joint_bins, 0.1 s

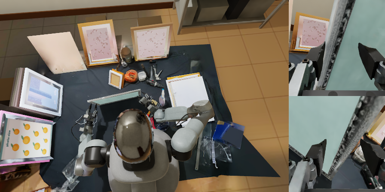R joints -9 51 -85 94 43 13 45, 475 -12 261, 79 51 -34, 61 -73 31, 49. L joints 73 -63 -30 -52 -61 -44 54, 419 397 246, 96 -24 12, -26 -95 19, 48. Camera -5 -39 1605, 32 -1 -95, -8 -100 -2

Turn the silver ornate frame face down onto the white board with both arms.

127 129 128 126 128 129 128 126 126 127 128 131 128 127 130 125
